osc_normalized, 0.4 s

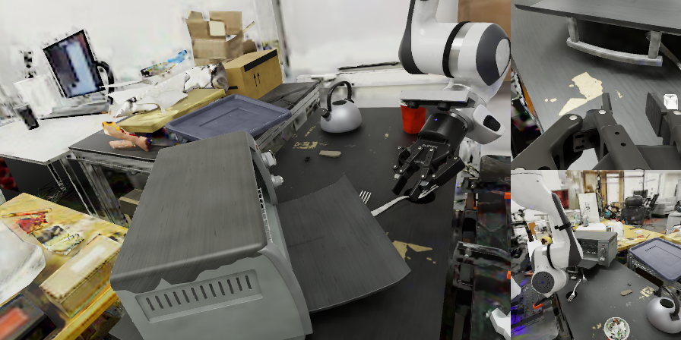R 312 -22 69, 36 77 -53, 86 -49 -14, 37. Camera 233 550 468, 52 -71 -48, -85 -49 -20

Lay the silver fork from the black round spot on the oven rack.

[0.019, -0.200, -0.017, 0.035, -0.101, 0.092, 0.19]
